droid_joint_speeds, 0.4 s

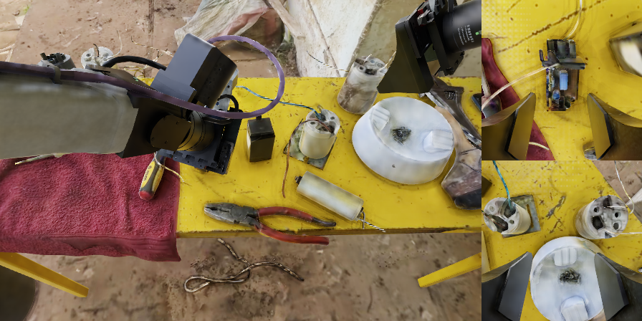R joints -2 98 80 -40 -33 -41, 408 -252 150, 47 53 -71, 75 -67 -1, 71. L joints -40 107 65 -15 -10 -15, 338 52 27, 53 -22 -82, -37 -93 0, 60. Camera 37 17 479, 54 -5 -84, -5 -100 3

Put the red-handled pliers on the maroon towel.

[0.00, 0.00, 0.00, 0.00, 0.00, 0.00, 0.18, -0.02, -0.21, 0.29, -0.53, 0.00, 0.03, 0.30]
